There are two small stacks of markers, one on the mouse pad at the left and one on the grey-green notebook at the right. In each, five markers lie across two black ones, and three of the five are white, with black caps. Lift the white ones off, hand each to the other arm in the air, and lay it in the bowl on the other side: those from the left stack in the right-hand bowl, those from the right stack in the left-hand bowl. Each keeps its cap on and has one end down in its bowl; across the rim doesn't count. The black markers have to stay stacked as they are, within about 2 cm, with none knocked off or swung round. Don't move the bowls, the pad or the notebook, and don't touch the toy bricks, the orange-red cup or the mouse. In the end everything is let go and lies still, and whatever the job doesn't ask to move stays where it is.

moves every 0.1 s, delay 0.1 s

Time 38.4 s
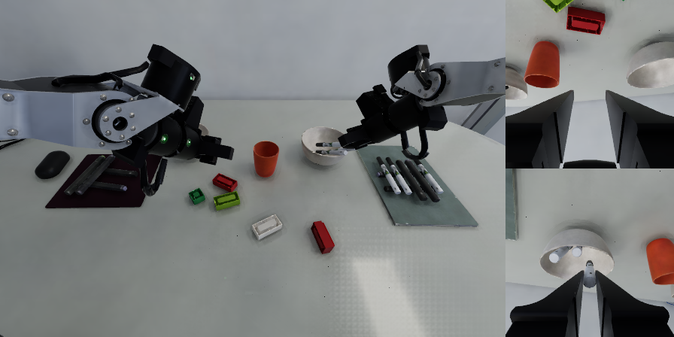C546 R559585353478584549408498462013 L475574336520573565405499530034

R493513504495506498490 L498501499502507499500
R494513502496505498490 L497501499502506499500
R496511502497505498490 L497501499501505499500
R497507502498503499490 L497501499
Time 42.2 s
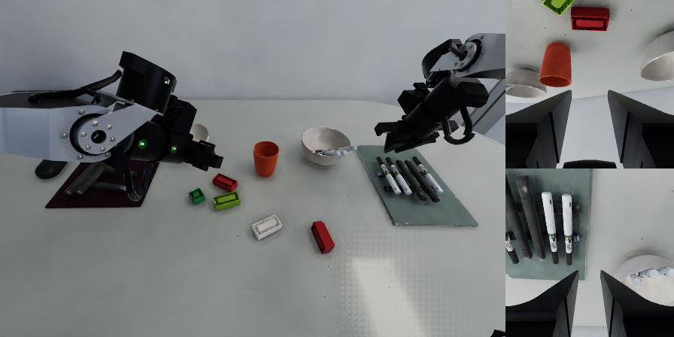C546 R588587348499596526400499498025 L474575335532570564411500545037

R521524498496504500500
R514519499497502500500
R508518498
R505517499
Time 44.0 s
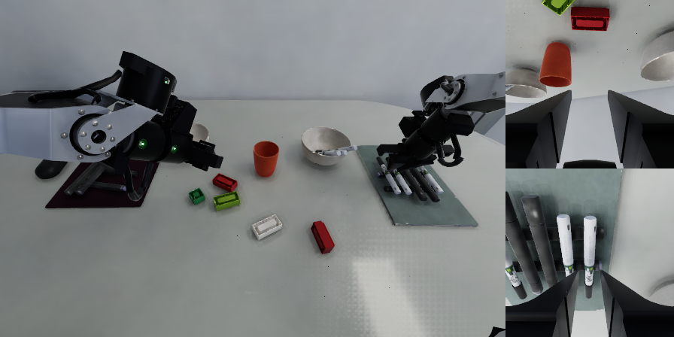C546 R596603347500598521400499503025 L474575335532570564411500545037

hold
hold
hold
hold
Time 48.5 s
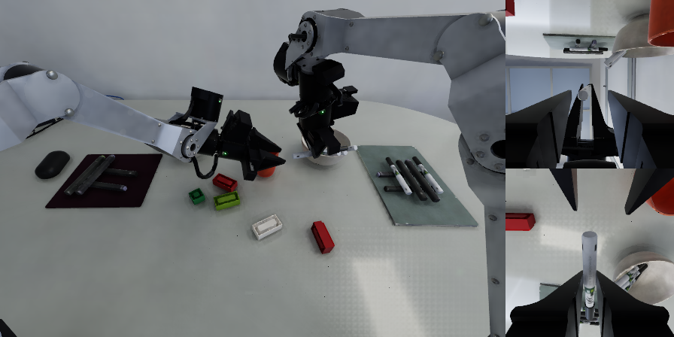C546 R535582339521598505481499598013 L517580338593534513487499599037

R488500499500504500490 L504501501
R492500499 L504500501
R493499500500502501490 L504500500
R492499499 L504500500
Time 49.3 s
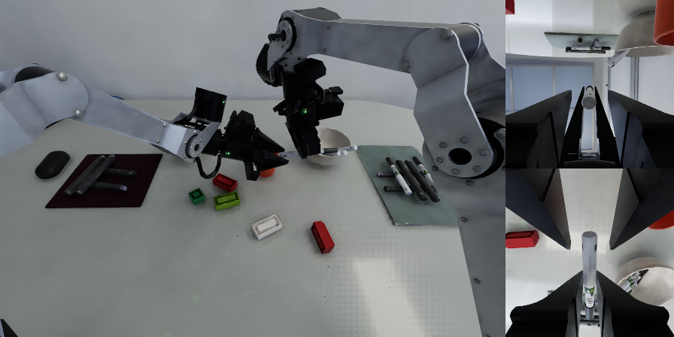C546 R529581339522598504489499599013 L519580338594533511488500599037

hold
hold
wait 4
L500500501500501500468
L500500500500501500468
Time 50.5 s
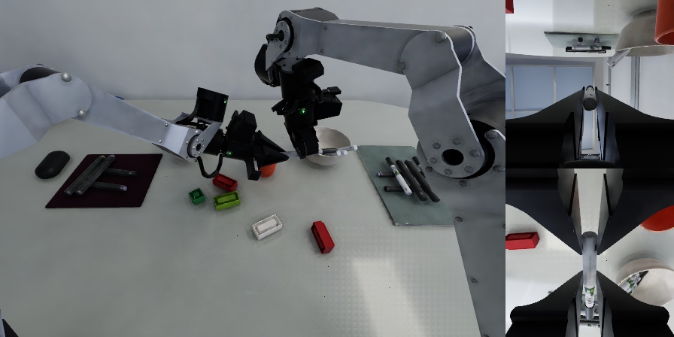C546 R528581339521598503489499599013 L520580339594533511489500599013

R500500500500500500514
R500499500500500500512
R500494500500500500510
R500489500
R508489502501496501500 L494499501500499501490
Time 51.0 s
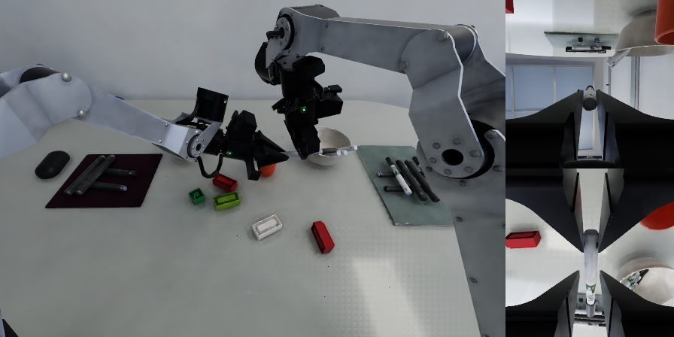C546 R529580339521598503489499599024 L520580339594533511489500599013

R517490503500491501500 L488499502500498501490
R526495504500488500500 L477497505500496503490
R531498505501487500500 L467496508500493504490
R532503503501487500500 L461495509499492505490
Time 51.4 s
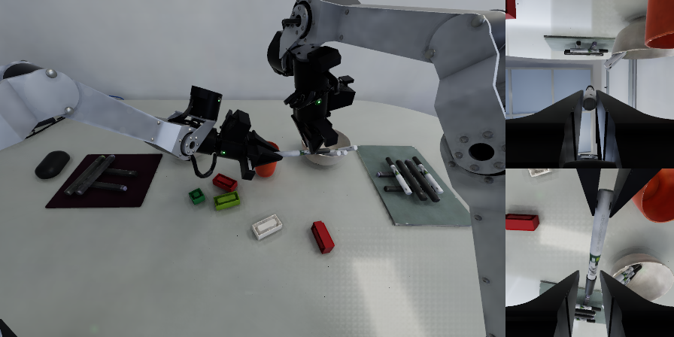C546 R533577339520598505477500597024 L516580339593535512487499599013

R533505502501487499500 L460494508499492505490
R533505502501487499500 L460495509499491505490
R533505502501487499500 L461494509499491505490
R533505502500488499500 L461495509499492505490
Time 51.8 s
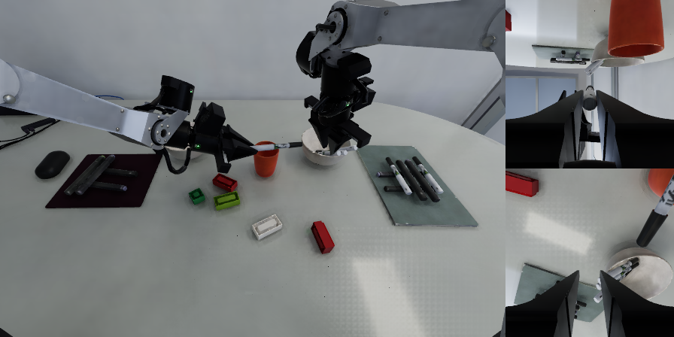C546 R546579341518598510455499589024 L500579343588542523475499597013

R532505502500488499500 L461494509499492504490
R531505503501487500500 L461495509499491504490
R531506502501487500500 L461495509498491505490
R532505502501487500500 L461495509498492505490
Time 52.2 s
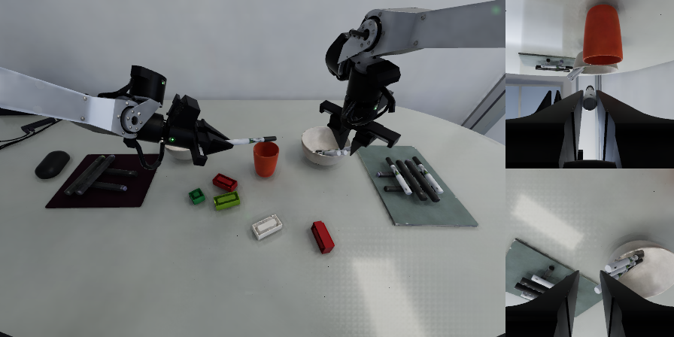C546 R556581342517598512440500580024 L487577346583547530467499594013

R531506502500487500500 L461494511498491505490
R531506502500487500500 L461492512499491505490
R531506502500487500500 L462492512499492504490
R531506502501488500500 L461493512498491504490
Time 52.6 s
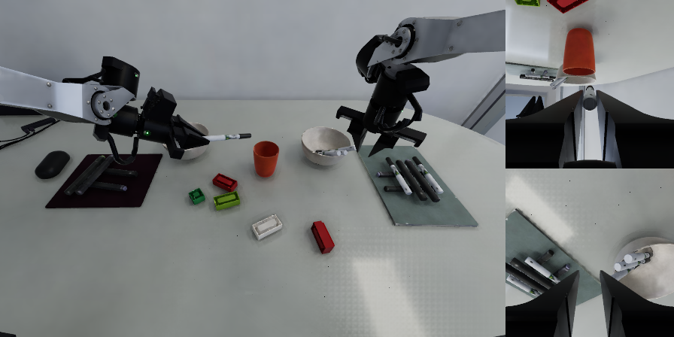C546 R569583343513598516423500564024 L471577350575555537456500590013

R531506502501488500500 L461494513498491505490
R531507502500487500500 L461493513498491505490
R531508502500487500500 L462492513498491505490
R530510503501488500500 L461494513498491504490
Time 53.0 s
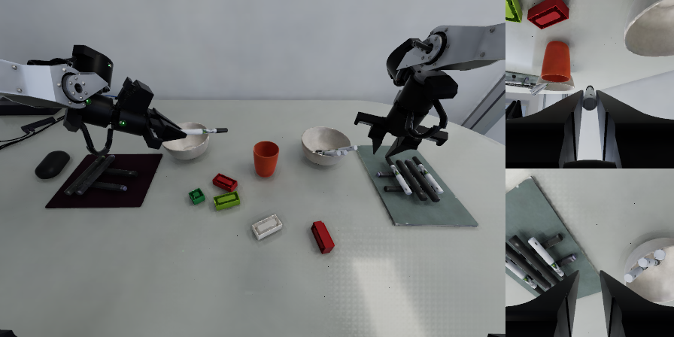C546 R578585344510598518413500549024 L459575354567561542447500585013

R530511502500488500500 L462494514498491504490
R529513501500487500500 L461499514496489506490
R530515502500487500500 L462502515495487507490
R528518501499488500500 L472510513494485507490
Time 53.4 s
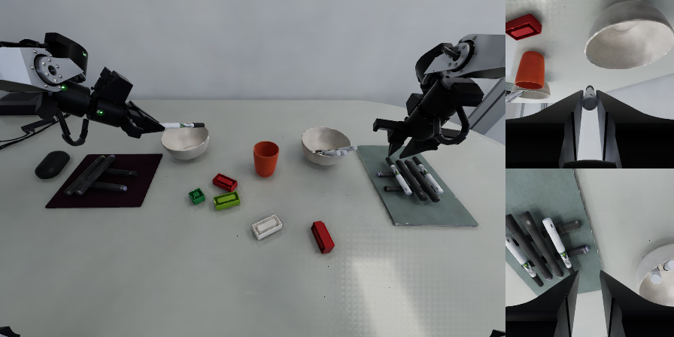C546 R590588345505598521404499528024 L442574359555568548435499576013

R527519501499489500500 L480517511492484507490
R524522502499489500500 L493525508491484507490
R522524502499491500500 L503527507492485506490
R514518500499495500500 L507519504495492504490
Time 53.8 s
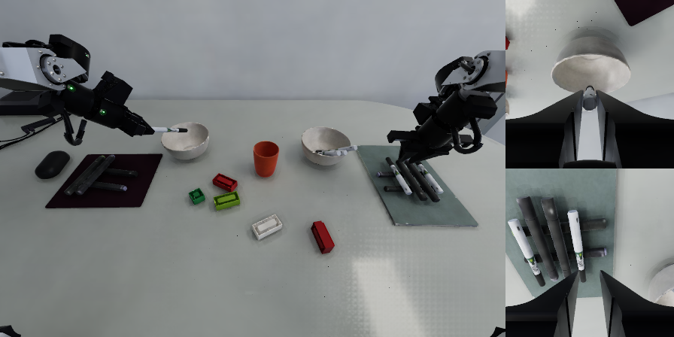C546 R600594346502598521401499511024 L434581364535578551418499557013

R508515500500497500500 L508517501495494503490
R505514500 L507516502495493502490
R504514499500498500500 L508515502496494502490
R504513498499498500500 L508514502497496502490
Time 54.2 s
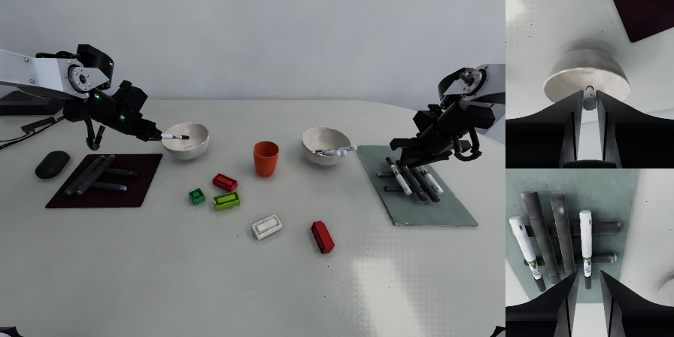C546 R603599347501598522400499506024 L437587364527583549412499548013

R503511498 L506511502498496502490
R503508499499499500500 L504508501498497501490
R502508499 L504507501498498500490
R502508499 L504507501498498501490
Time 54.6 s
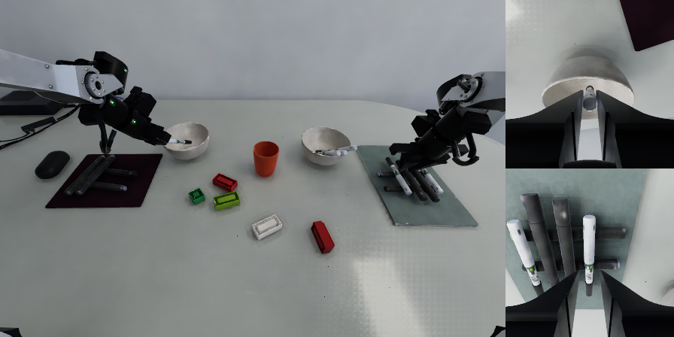C546 R603602347500598521400499504024 L438591365523585548410499544013

R501508499 L504508501498497501490
R501507499500499500500 L505506501499497501490
R501506499 L503503502
R501504499 L502501501
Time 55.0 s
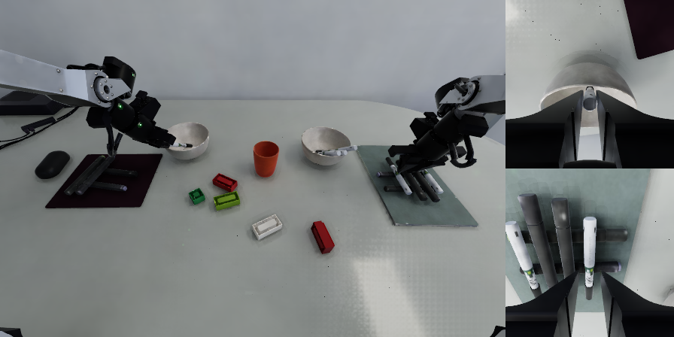C546 R603603347500598521400499504024 L439594365520586547409499540013

R502503499
R502503499
R502502499
R501502499
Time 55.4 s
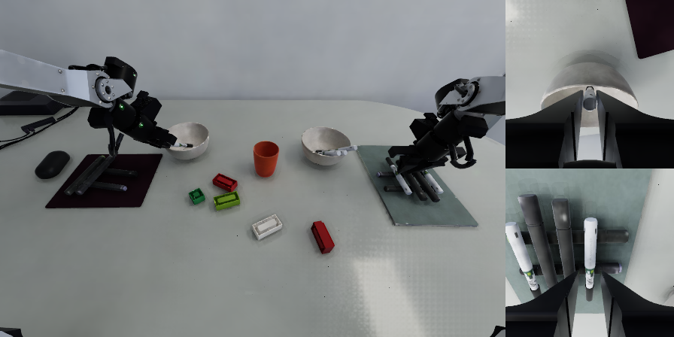C546 R604604347500598521400499503024 L440594365520586547409499540013

hold
hold
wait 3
R499509500 L500500500500500500514
R498517500 L500500500500500500514
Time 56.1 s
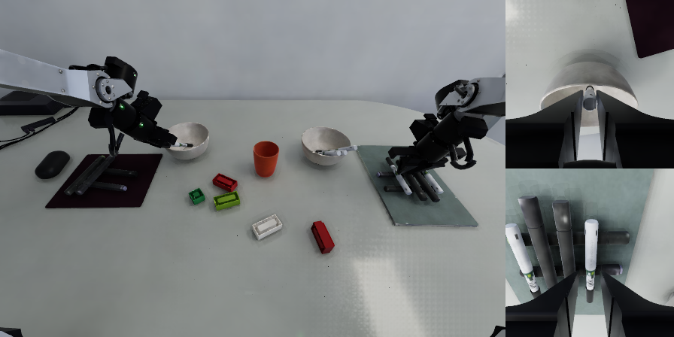C546 R604604347500598521400499503024 L440594365520586547408499540014

R498519498 L500500500500500500511
R499515498
R499506500500501500493 L500496499
R499502500500501500493 L499491498
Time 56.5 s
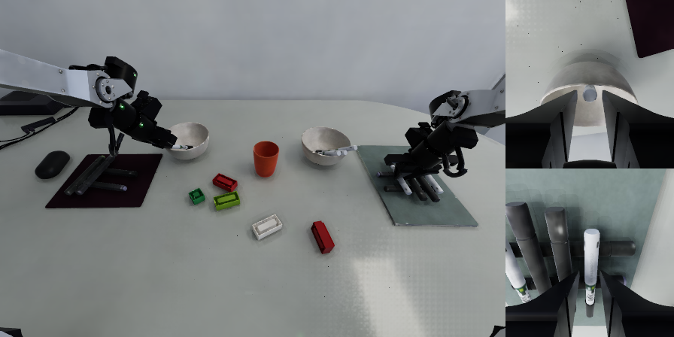C546 R604610346500598520400499503023 L440594365520586547408499540026

R499500500500500500484 L502481493500502499500
R500499500500500500488 L505470491502504499500
R500499501500500499494 L513470490505507498500
R499499500500501500494 L521477490507509497500
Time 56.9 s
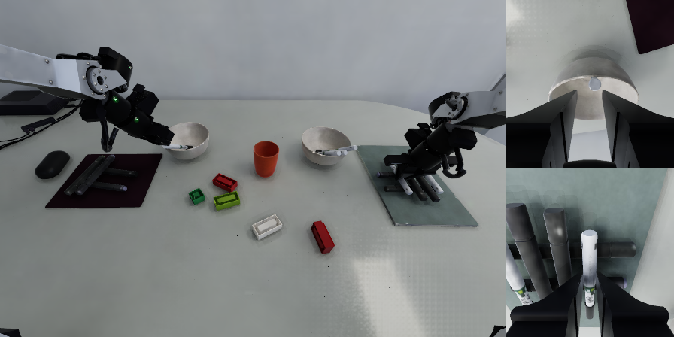C546 R604610346500598520400499504013 L441587363522586547410499543026

R499492501500500500494 L527487488507511496500
R500484501 L529494488506511496500
R498472500500501500490 L526498489505510497500
R497460503502502499490 L525498490505510497500
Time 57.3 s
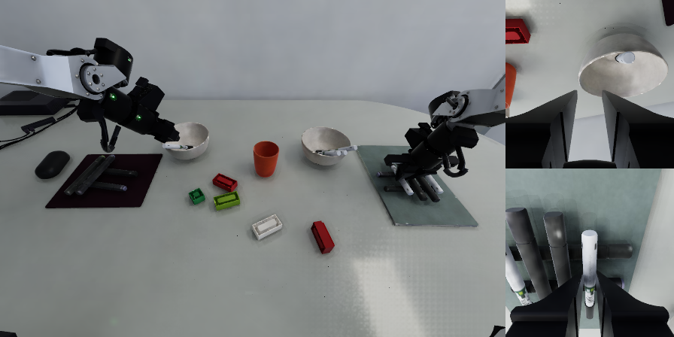C546 R603609345499598518400498504013 L450582359532580551416499554026

R497461504503502499490 L519499492504508497500
R492463503502505499490 L519499492503508497500
R486464501501509499490 L520499492504508497500
R485467501501507499490 L519499493504507497500
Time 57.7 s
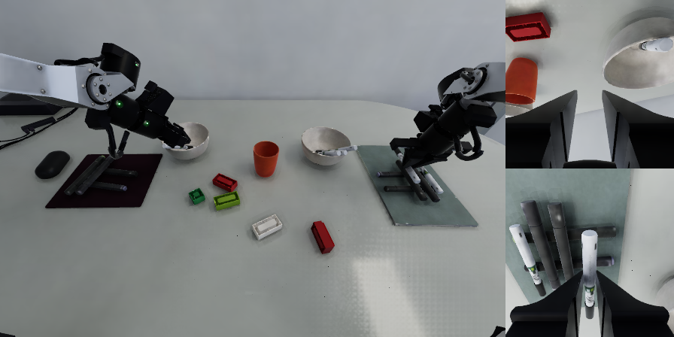C546 R601597345500598519401498511013 L458582357541575551422499563026

R480470501502509498490 L522500492504509496505
R476473499502514499490 L526499490504511496505
R468478499501516499490 L529499489505511495500
R466481499501517499490 L529499489505511495500
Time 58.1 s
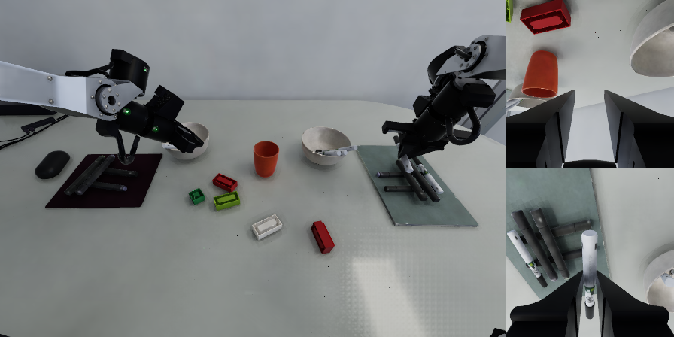C546 R592587345504598519404499529013 L467581354551570550431499572030

R465486498501517499490 L529500489504512495500
R465489497501517499490 L529500489504512494500
R465492497501517499490 L529500490504512494500
R464494497501517499490 L528502489504511494500
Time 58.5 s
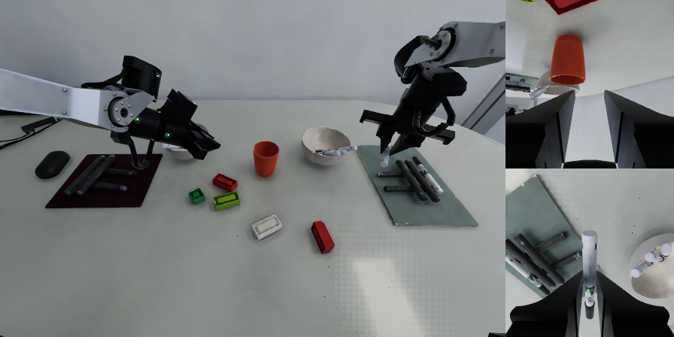C546 R579584344510598517415499553013 L479580350564562546442499582030

R464495497501517499490 L529502489503511494500
R464497497500517499490 L529502489503512494500
R465498498500517499490 L529502490503512494505
R465499498500517499490 L528502490503511494505
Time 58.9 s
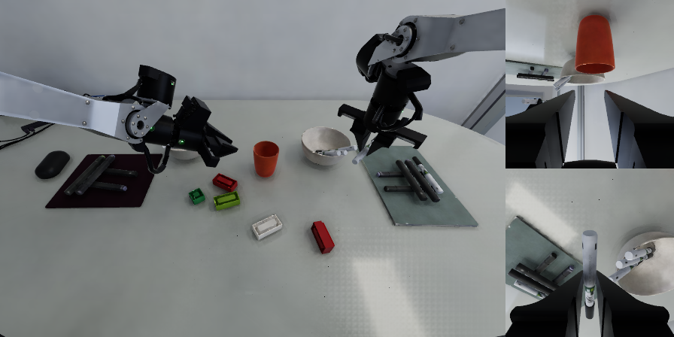C546 R565582342514598515433499574013 L490579346575553538455499589031

R465498498500517500490 L529502490502511494500
R464498498500517500490 L529501490502511494500
R465498498500517499490 L529501491502511494500
R464499498500516499490 L529500492502511493500
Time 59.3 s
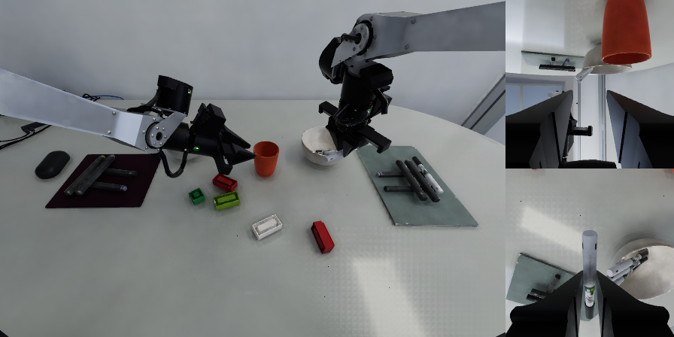C546 R552582341517598510455499589013 L501580342584546528469499595035

R465499498500515499490 L529500493501511493500
R468499499500514499490 L526501494501509495500
R477499500500509499490 L519501497501506497500
R482499500500506500490 L515500498501505497500
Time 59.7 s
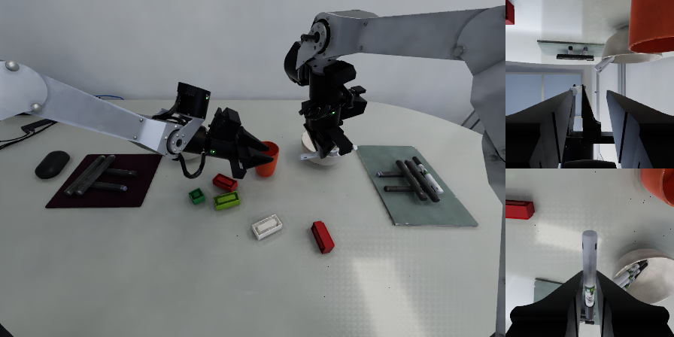C546 R539582340520598506475499597013 L511580339591538518481499598035

R484499499500506500490 L513500499500504497500
R485499499500506500490 L512500499500503498500
R486499499500504500490 L510500499500503498500
R489499500500503500490 L508499499500503498500
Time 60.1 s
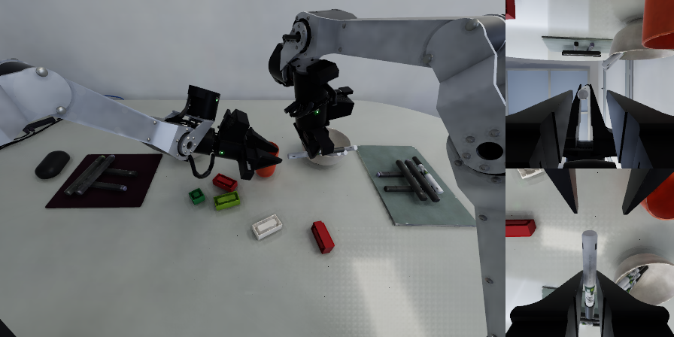C546 R533582339521598504484499599013 L516580339592535514485500599035

R493499500 L506500500
R493499500500502500490 L506500500
R492499499500503500490 L506500500501501499500
R491499499 L506500500
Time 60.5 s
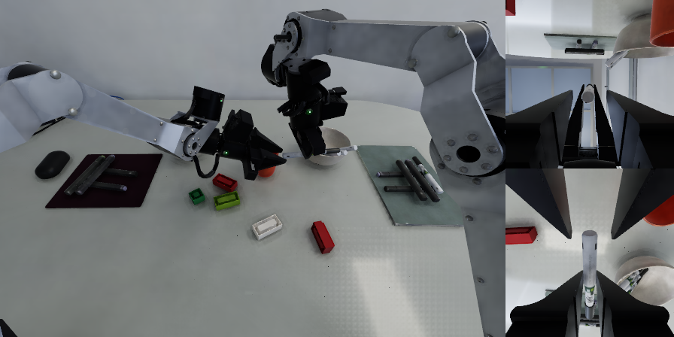C546 R531582339521598504488499599013 L518580338593534512487500599035

R492499499500501500490 L504500500
R496499499 L502500500
R498499500
hold
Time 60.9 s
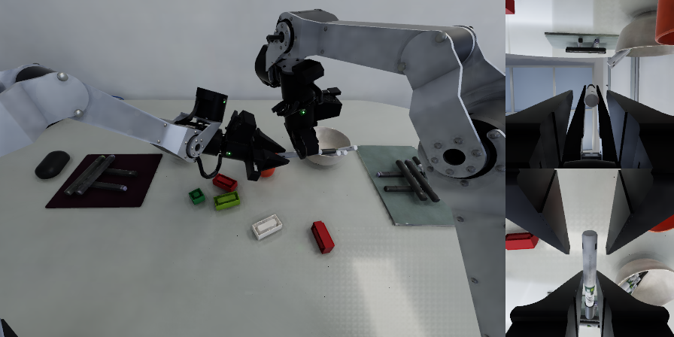C546 R528582339521598504489499599013 L519580338594533511488499599035

hold
L501499501500501500471
L500499501500501500471
L500499500500500500483
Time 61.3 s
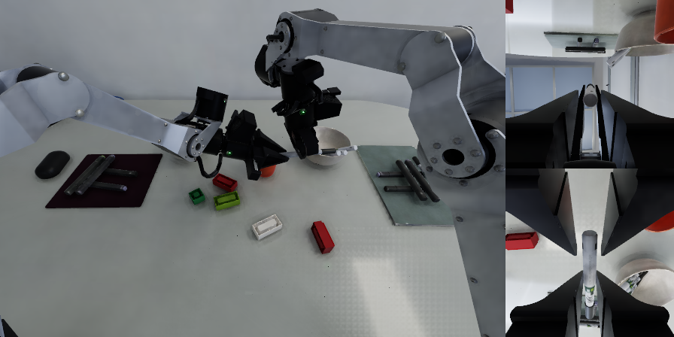C546 R528582339521598503489499599013 L520580339594533511488499599023

L500500500500500500494
L500500499500500500494
L500500499500500500494
R500499500500500501514
R500499500500500500512
R500492500500500500509
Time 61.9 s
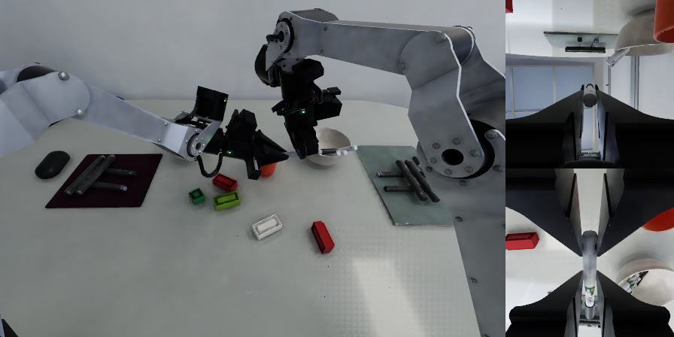C546 R528582339521598503489499599019 L520579339594533511488499599013

R501486500
R512487502500495500500 L494500501
R524491504500490500500 L489499503500499501490
R534496504500489500500 L477497505499496503490
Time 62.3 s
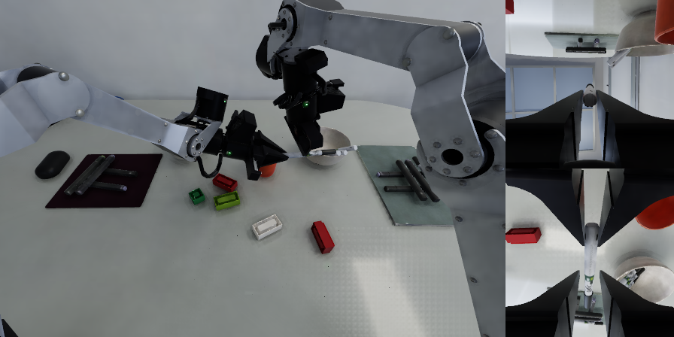C546 R530578339521598503483500599023 L519580338594534511489499599013

R538499503501489500500 L467495508499494504490
R538502502501489500500 L462494510499493505490
R538504501501489499500 L461494510499493505490
R538504502501489499500 L461494510499493505490
